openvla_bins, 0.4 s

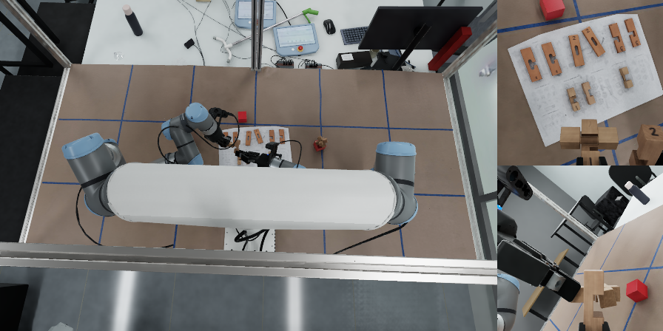R -47 -59 1429, -89 -31 34, 42 -22 88, 18. L -119 -102 1420, 27 34 90, 91 21 -35, 18. Camera 1635, -1 -30 -95

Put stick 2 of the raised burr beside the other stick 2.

130 129 126 128 128 128 0 128 128 128 128 128 128 1
